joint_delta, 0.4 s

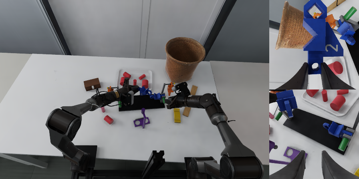R joints 9 71 -50 47 50 -52, 290 -143 215, 41 58 -71, 62 -74 -25, 24. L joints -23 93 -45 55 -40 28, 365 31 194, 57 -77 -29, -44 2 -90, 21. Camera -141 24 937, 56 2 -83, 6 -100 2

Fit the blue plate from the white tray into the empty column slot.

R527564455546524451499 L499531480518469553479
